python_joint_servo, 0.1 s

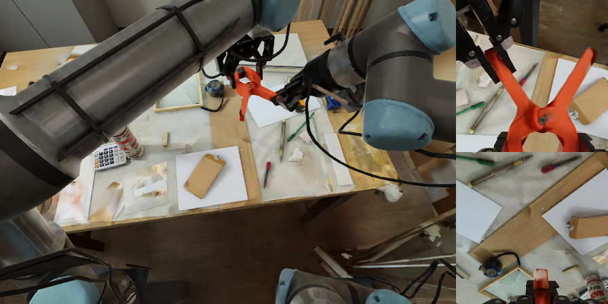R joints 79 -107 119 -115 -58 -65, 453 -110 310, 29 49 -82, -85 52 0, 14. L joints 49 -70 71 -84 -104 -64, 506 -34 309, -23 -11 -97, -42 91 0, 68. Camera 65 -13 766, 46 3 -89, 4 -100 -2
right.servo_j([1.387, -1.870, 2.072, -2.011, -1.009, -1.136])
right.gripper.move(0.014)
left.servo_j([0.862, -1.228, 1.232, -1.464, -1.811, -1.124])
left.gripper.move(0.068)

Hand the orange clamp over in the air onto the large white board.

right.gripper.move(0.000)
left.servo_j([0.871, -1.218, 1.164, -1.406, -1.811, -1.124])
left.gripper.move(0.086)
